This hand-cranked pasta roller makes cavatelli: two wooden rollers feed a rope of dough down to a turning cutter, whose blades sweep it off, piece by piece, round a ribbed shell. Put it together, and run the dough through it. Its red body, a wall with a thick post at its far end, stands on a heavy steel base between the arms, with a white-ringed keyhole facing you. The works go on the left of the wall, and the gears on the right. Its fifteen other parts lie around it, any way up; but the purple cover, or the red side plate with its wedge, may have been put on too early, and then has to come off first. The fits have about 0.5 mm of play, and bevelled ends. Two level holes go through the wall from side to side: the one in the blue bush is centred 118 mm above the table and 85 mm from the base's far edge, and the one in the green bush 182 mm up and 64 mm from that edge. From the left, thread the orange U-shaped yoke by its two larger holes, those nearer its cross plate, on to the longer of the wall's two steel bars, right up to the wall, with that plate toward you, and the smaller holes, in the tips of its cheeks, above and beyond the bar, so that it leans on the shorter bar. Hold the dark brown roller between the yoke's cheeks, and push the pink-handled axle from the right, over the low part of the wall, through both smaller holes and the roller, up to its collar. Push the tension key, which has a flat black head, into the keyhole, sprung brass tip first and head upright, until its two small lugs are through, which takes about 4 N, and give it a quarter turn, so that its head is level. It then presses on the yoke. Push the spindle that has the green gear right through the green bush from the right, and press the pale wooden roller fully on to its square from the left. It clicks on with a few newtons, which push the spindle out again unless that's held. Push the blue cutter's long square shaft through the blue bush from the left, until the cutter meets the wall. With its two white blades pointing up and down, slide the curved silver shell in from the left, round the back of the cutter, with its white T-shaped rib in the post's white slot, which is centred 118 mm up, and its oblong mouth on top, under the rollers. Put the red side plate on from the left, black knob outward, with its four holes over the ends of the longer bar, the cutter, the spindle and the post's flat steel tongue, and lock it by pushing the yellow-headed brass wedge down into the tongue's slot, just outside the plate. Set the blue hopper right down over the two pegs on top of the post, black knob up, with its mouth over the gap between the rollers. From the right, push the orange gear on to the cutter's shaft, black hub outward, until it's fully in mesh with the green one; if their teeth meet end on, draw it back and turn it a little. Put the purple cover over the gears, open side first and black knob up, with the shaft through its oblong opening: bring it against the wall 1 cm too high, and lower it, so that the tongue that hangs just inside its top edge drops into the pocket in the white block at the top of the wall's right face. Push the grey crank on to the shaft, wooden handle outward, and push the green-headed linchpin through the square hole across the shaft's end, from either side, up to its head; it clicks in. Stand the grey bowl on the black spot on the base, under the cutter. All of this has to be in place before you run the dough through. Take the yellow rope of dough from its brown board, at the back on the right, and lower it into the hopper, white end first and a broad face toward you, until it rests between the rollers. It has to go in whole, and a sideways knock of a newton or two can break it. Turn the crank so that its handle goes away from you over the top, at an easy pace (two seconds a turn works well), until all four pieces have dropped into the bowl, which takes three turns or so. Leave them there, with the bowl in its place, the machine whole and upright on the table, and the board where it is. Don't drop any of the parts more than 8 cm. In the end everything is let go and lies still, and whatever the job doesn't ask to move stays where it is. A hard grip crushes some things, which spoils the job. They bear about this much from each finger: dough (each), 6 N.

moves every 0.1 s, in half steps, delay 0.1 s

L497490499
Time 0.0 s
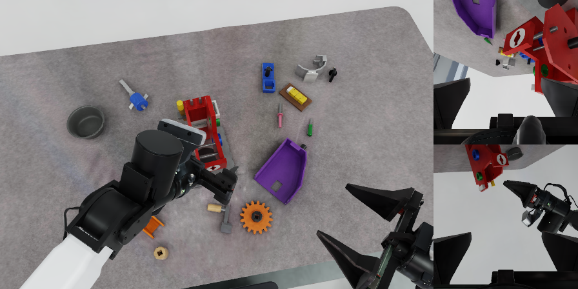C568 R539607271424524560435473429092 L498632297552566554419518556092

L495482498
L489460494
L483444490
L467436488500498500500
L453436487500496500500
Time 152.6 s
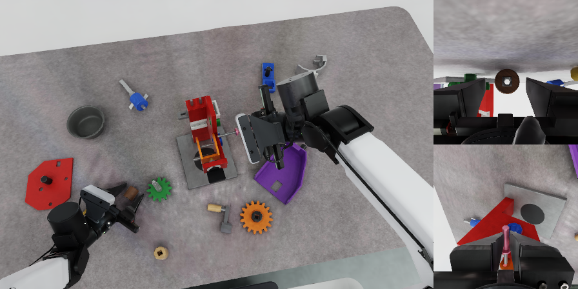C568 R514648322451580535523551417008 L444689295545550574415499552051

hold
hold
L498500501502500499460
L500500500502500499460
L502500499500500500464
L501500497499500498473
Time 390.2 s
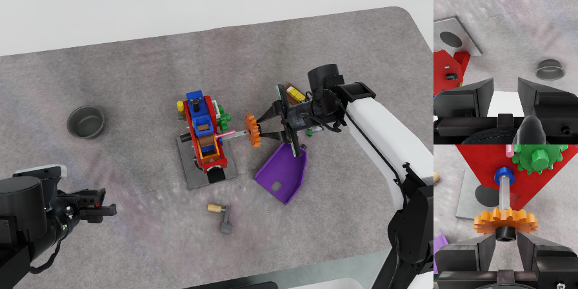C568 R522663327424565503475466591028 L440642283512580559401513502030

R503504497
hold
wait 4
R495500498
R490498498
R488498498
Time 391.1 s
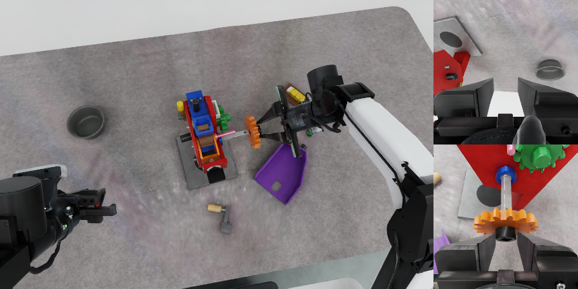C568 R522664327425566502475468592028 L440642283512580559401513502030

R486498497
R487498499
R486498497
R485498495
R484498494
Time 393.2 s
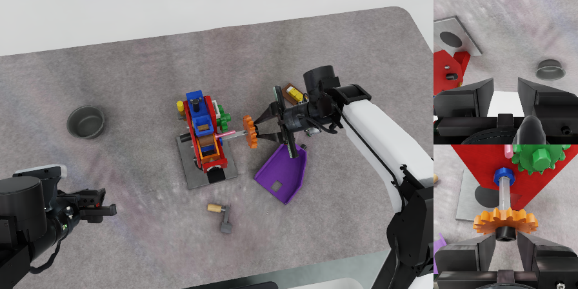C568 R520664327425566504476467591028 L440642283512580559401513502030

R509498501
R501496497498498501490
R496494495
R497494497486500497490
R503492501474500494490
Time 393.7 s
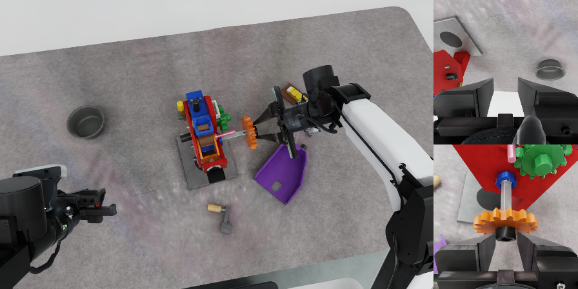C568 R519663326425566501474468591028 L440642283512580559401513502030

R505498502484502498490
R506500504502502504490
R506502508523502508490
R508504510537502511490
R509506507531502507490
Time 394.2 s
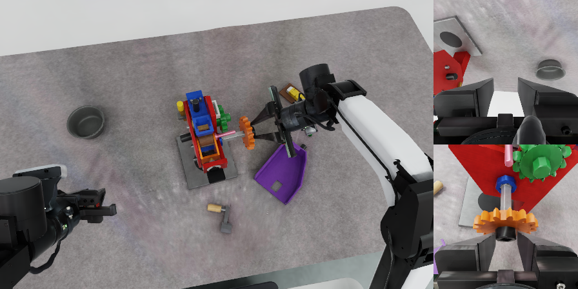C568 R518664326423564501474468591028 L440642283512580559401513502030

R512508502518502501490
R514504496491502495490
R514502492471502488490
R512498493466502486490
R512496493467502488490
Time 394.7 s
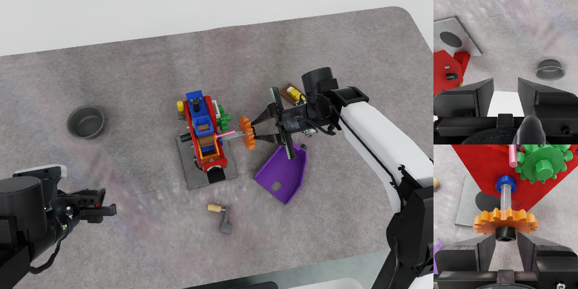C568 R518663326423564501474467591028 L440642283512580559401513502030

R506500498492502497490
R500504500514502503490
R500500504517502504490
R502500504509502501490
R508500503
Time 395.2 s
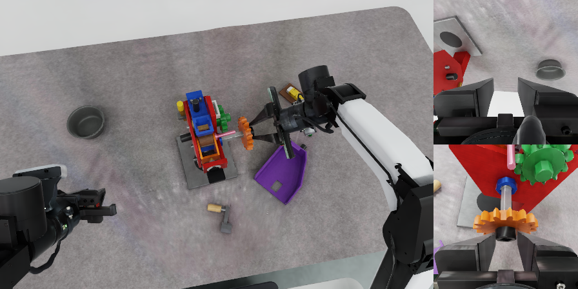C568 R517664325424564501474468591028 L440642283512580559401513502030

R510500502
R510500502
R510500502
R510500502
R507502501
R504502500
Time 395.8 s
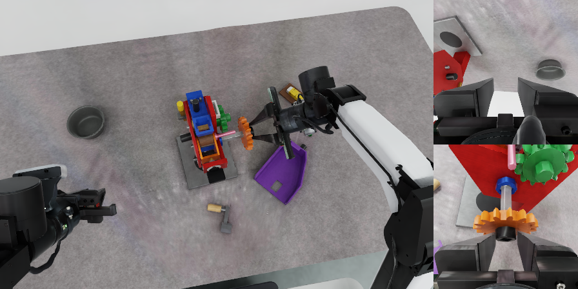C568 R518664326424565502474467591028 L440642283512580559401513502030

hold
hold
R495500498
R488500496
R479500496
R469500493
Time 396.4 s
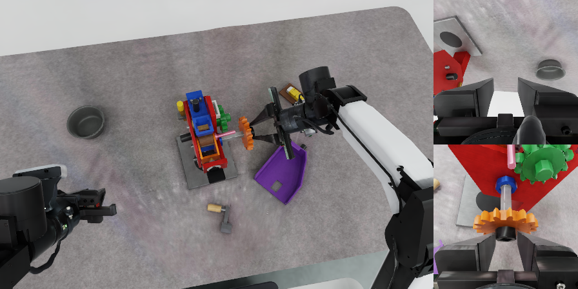C568 R517664325424565502475467591028 L440642283512580559401513502030

R466500492
R471500493
R478500494
R481500495
R481500497
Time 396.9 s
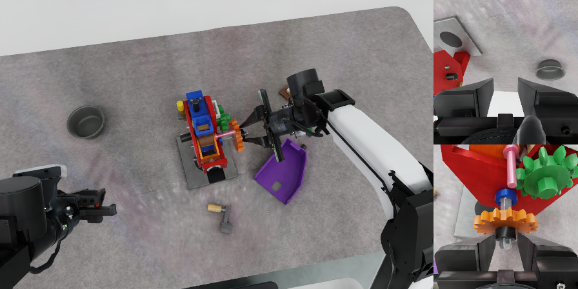C568 R512664324424565502475467591028 L440642283512580559401513502030

R481500495
R483502496
R484500498
R486500497
R488500498
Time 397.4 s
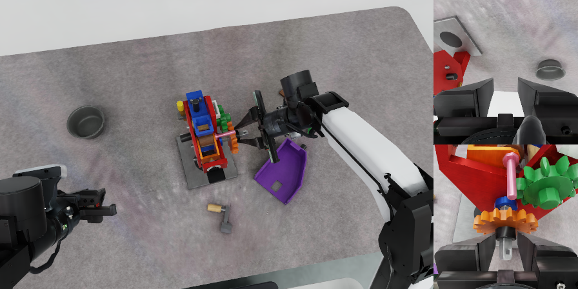C568 R508664323424565502475467591028 L440642283512580559401513502030

R493502499
R496500500
R496500500
R496500500
R496502500
R496500500
hold
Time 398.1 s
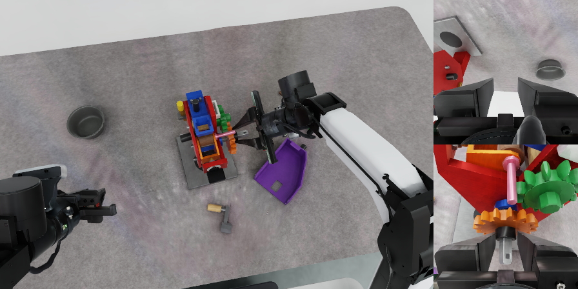C568 R507664323424565502474467591028 L440642283512580559401513502030

R496500500
R493500499
R490500498
R488500496
R485500495
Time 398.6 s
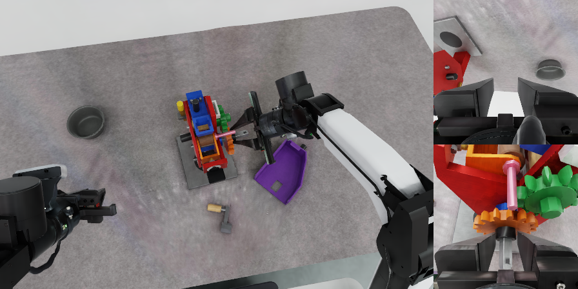C568 R506664322424565502474467591028 L440642283512580559401513502030

R485500495
R488500496
R490500498
R492500497
R492500497
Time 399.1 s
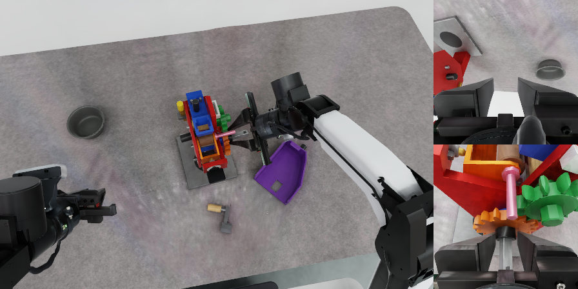C568 R504664322424566503475468591028 L440642283512580559401513502030

R492500497
R492500497
R492500497
R492500497
R492500497
R493500499
R493498499
R493498499
R493498499
R493498499
R493498499
R496500500
R498500501
R498500501501500502518
R498500501501500502518
R498500501501500502514
hold
R503498497
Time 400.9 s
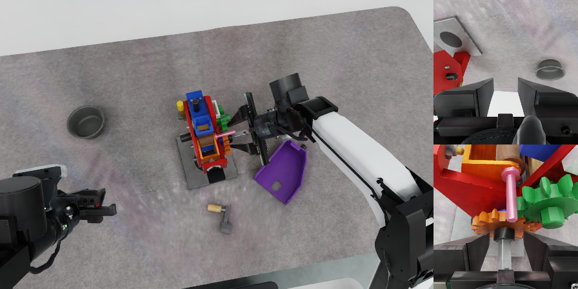C568 R504664322425566504475466591044 L440642283512580559401513502030

R503498497
R503498497
R506494498
R507492497
R514486498
R522480502
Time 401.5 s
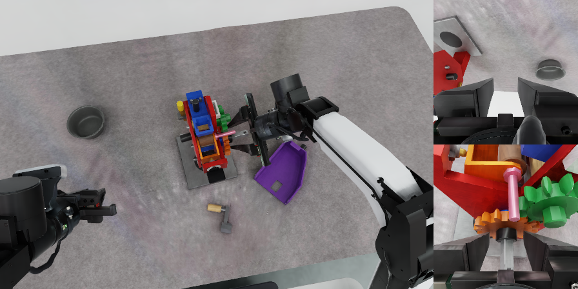C568 R504664321424565502475468591044 L440642283512580559401513502030

R534474503
R542472507
R537478506
R528484504
R519492503
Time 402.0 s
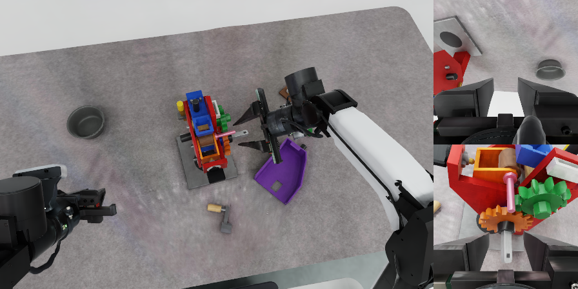C568 R509658321423564502476468591044 L440642283512580559401513502030

R512496504
R509498507
R509500507
R509500507
R509500507
R507500506
R506500504
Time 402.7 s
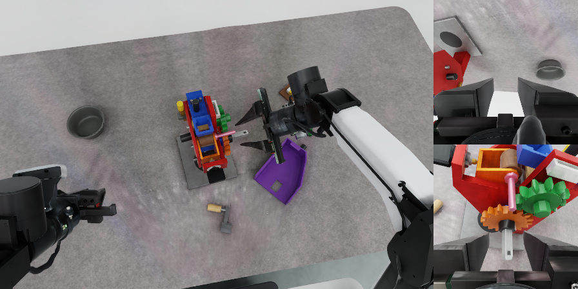C568 R510657321423564502475468591044 L440642283512580559401513502030

R503500503
hold
hold
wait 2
R501488502504496498500 L505488496501502502500
R502474504508494499500 L510476492503502503500
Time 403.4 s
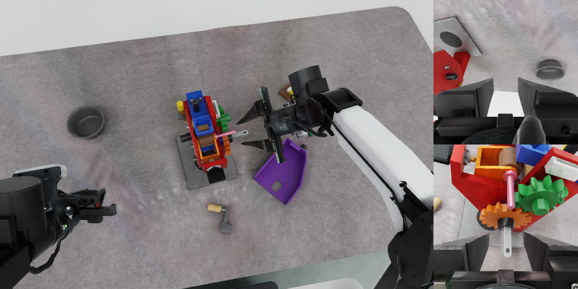C568 R511657321424565503475467591044 L440642283512580559401513502030

R505452502517490499500 L531472485503510507500
R508436499523486499500 L551474481503516507500
R506446500522488500500 L541484485500512506500
R505454496519488499500 L546500490498514505500
R506454493518488497500 L559512491496518506500
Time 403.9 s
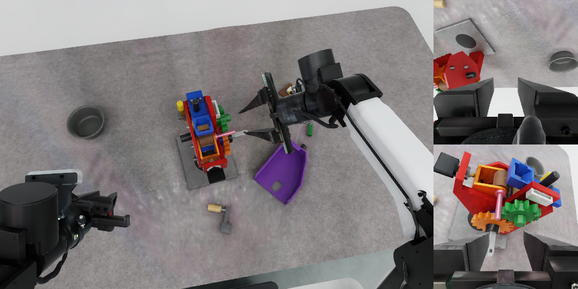C568 R512645322424564506468454583044 L449637280514579560401509512030

R508442494523486497500 L572516492496522506500
R507460495517490499500 L543510495499514503500
R508466492516490498500 L542512498499512503500
R508460488518488497500 L558518498497516503500
R510446487523488499500 L571526494495520504500
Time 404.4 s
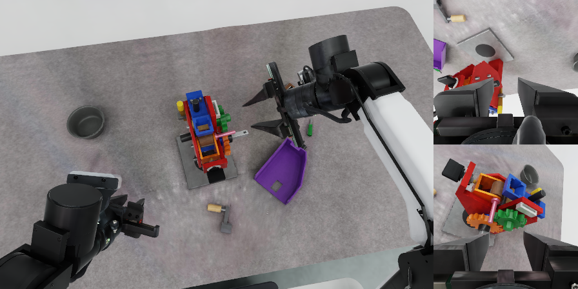C568 R514633321424565509459442570044 L464641278521582554404506529030

R507462491517492499500 L544516497499512503500
R507468491516490498500 L545512499501512502496
R507462486520488496500 L557518496499514503500
R510452483525486498500 L573526493497518503500
R508466488519490499500 L547516498499512503500
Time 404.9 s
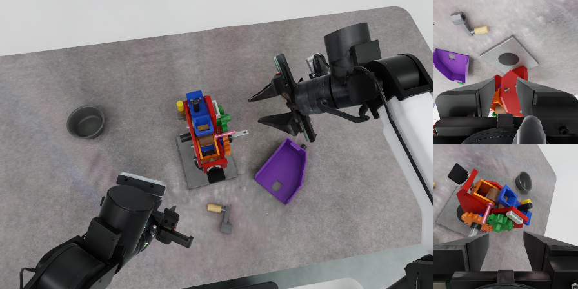C568 R515623318424564513454433558044 L477646276525584549409504541027

R507470486516490498500 L545512499501510502500
R508466482520490496500 L559514497499514503500
R510456478524488496500 L572522496499516503500
R507466486519490499500 L547516498499510503500
R506474484519490499500 L548514500501508502500
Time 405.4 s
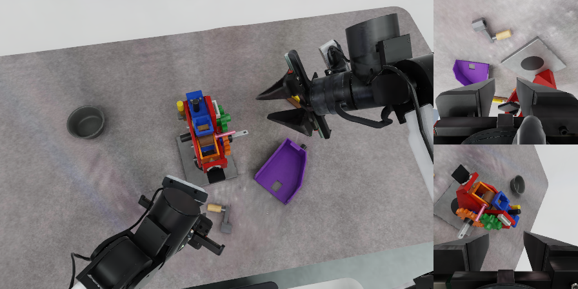C568 R518614314424563517448426543044 L490651274528586543415502552027

R507472480521488498500 L560516499501510502500
R510460476524488496500 L572524496499514503500
R506472484518492497500 L547516498499508503500
R508476482518492497500 L546516502501506502500
R508474477523488497500 L558518504501508502500
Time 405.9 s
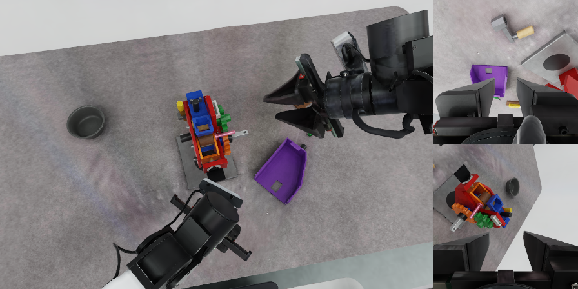C568 R520607310424562521444422526044 L504656273530587540420501560027

R510468472524486496500 L571526503499510503500
R506478482518490497500 L546518502500506500500
R506482482518492497495 L546518507500504500500
R507478475523490497495 L558522510501504502500
R507470471527488497500 L569530510501506502500
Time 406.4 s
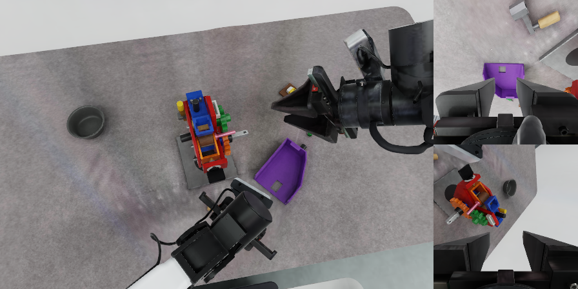C568 R522602304424560524440420511041 L516661274532587537424500565027

R504480483521490498500 L544520508
R504484483520490496500 L542520517
R505484476523490497500 L554524525502500499500
R506478467527488497500 L565536525
R502482480521490498500 L541524515
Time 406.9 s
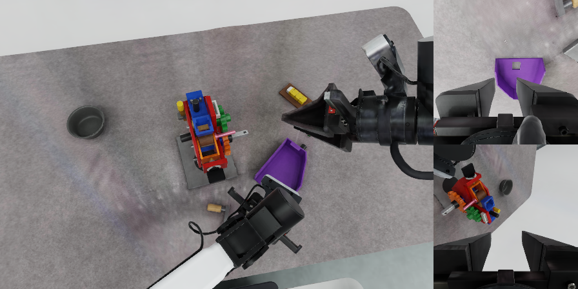C568 R524596297423557528438422491040 L531668278533587536426500567027

R503486481521490498500 L535524522
R505488474524490496500 L543530536
R505480465529488497500 L549544540503498501500
R505482459535486496500 L544552538
R507488454537484495500 L540552540502496499500
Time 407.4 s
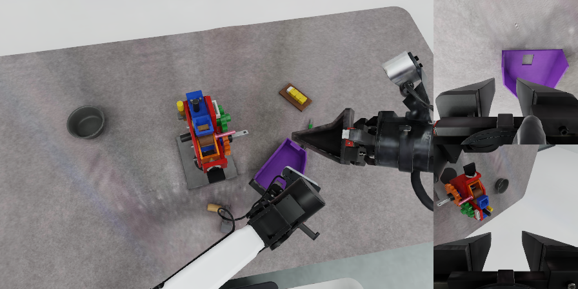C568 R526593289423555532437427472040 L542676286533587538426499567027

R504490468529488497500 L527540528
R503494464532488498500 L515536520
R503502460532486498500 L512532519
R503496466528488499500 L511528515
R502498473526490500500 L506524510
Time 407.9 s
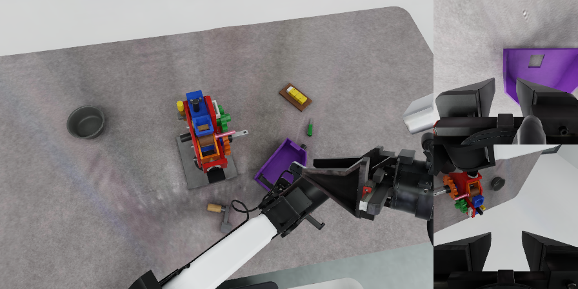C568 R528593280421550536438437453040 L547683290533586538425499566027

R499504477522490500500 L506516508
R500502478520492500500 L503516507
R499500483518494501500 L502516506
R499500487515494500500 L502514504
R499498492512496502500 L502512504
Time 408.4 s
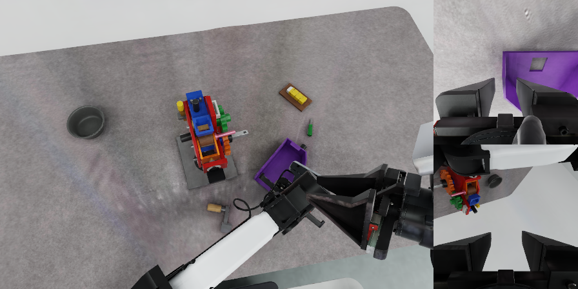C568 R529595274420546538441444442040 L548685291533586538425499566027

R499498492512496502500 L502512504
R498500490512496502500 L502512504
R499500487512496502500 L502514504
R499498492509496501500 L500512504
R498496496507498501500 L500510504
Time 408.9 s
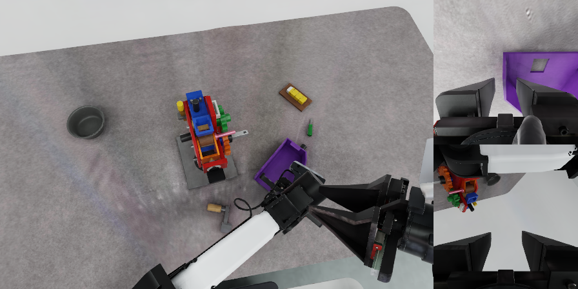C568 R529596271419543539442448437040 L548687292533586538425500566027

R497496499 L499508503
R498494501 L499508503
R498494501 L500508500
R498496501 L500508500
R498496501 L500506500
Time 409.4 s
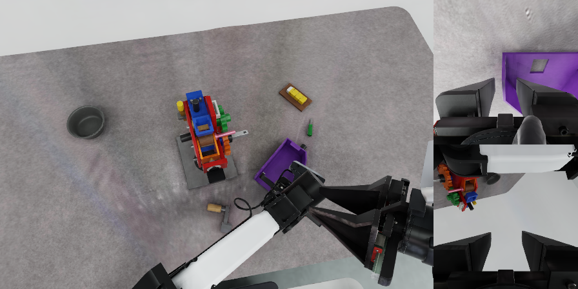C568 R529596271419543539442449436040 L548687292533586538425499566027

L501504502
hold
hold
hold
hold
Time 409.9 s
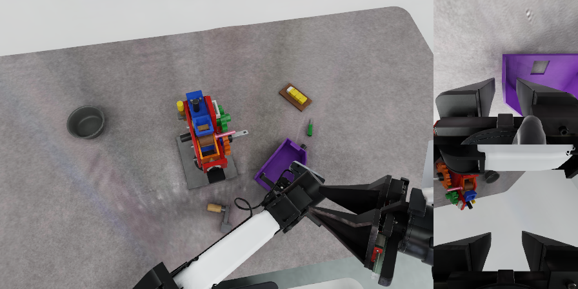C568 R529595271418542539443449435040 L548687292533586538425499566027

L498500501500500500473
L498500501501500502473
L500500500500500500488
hold
hold
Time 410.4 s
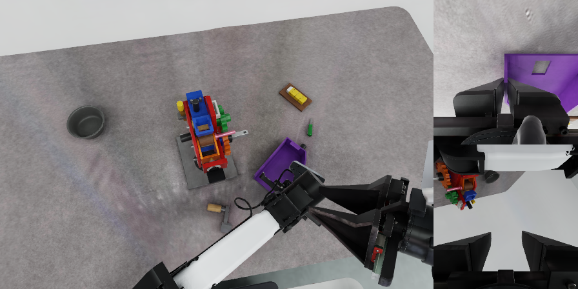C568 R529595271418542539443449435040 L548687292533586538425499566003

hold
L499492498
L499484498
L501466497502500499497
L504448498503502497497
L511430495512506486497
L518424490519510479497
L519420483526514474497
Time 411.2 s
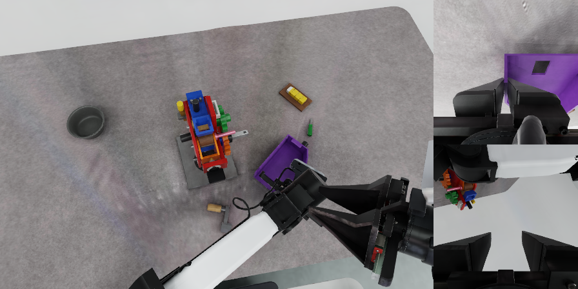C568 R529595271418542539443449435040 L548678291537583541426500567003

L519418477531516470497
L508414473531516470497
L502410473531516470497
L500430480525512477497
L493434479523512477497
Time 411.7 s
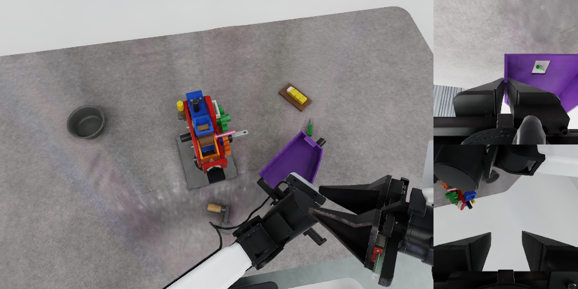C568 R529595271418542539443449435040 L547663285556565551433500574003

L481432469524512479497
L481428469524512479497
R496502502 L477424471528510478497
R494502502 L467432468526510480497
R493504505 L463432468526510480497
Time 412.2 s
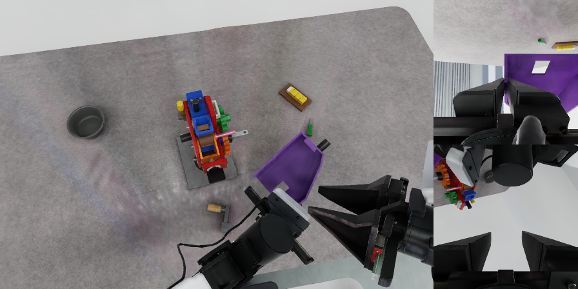C568 R528595271418541539444450434040 L539652277566549556437495578003

R490508508 L459432469528510480497
R485512511 L453436470528508480497
R483512511 L447438470529506481497
R491506510 L468452481521506487497
R489506511 L464458482521504487497
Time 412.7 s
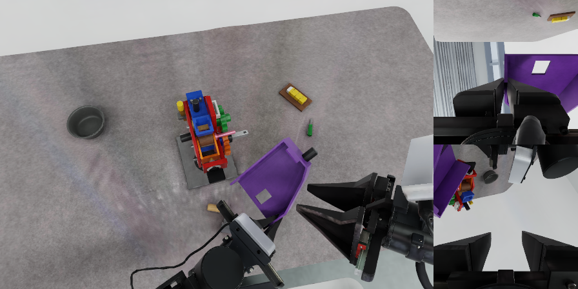C568 R525597272418542539444450434040 L528643271573533560439489579003

R485510511 L451462477524504486497
R481512512 L439456473528502484497
R488508512 L463456483522502486497
R489506511 L468464485519502488497
R489508509 L464472482520502490497
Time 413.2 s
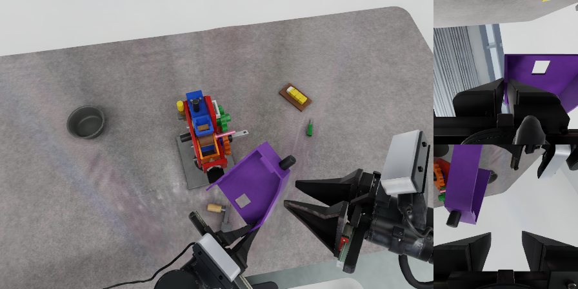C568 R522598274417541538444450434040 L516638266575518564438483577003

R490508508 L463474483520500490497
R492506508 L470470486518502490497
R492506508 L476474488514502492497
R494506507 L482478488512502493497
R496504506 L486482488511502495497
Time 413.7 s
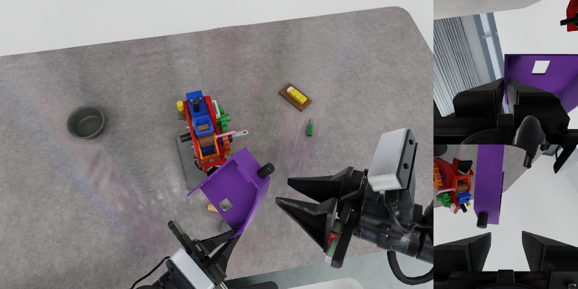C568 R520599275417541538444450434040 L508635264574509566436479574003

R495504504 L487480490511502495497
R495504504 L488480492510502494497
R498504505 L487482490510502494497
R498504505 L487482490510502494497
R498504505 L491480493511502495497
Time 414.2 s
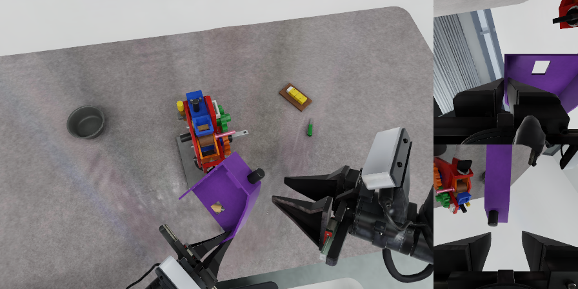C568 R519600275417541538444450434040 L505635263574505567436477573003

R499504503 L496480495509502496497
R499504503 L500482494507502495497
R499504503 L501484493505502496497
R500502504 L502484495505502496497
R501502502 L500484496505502496497
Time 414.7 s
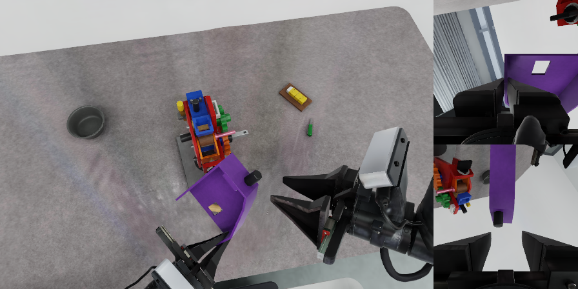C568 R518600276418542539444450434040 L504635262574503567435476572003

L499488498
L501492497
hold
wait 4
R494502502
R490504506
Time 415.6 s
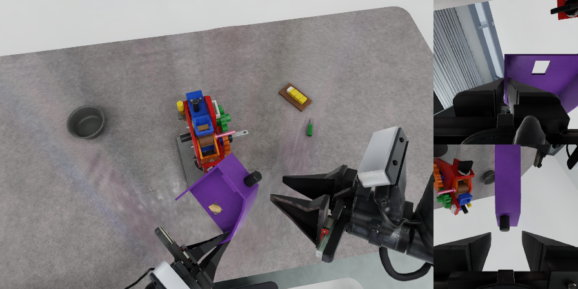C568 R518600276418542539443449435040 L504633262574501567435475572003

R479508513499498498500
R472512516
R480506510
R484506509
R483504507
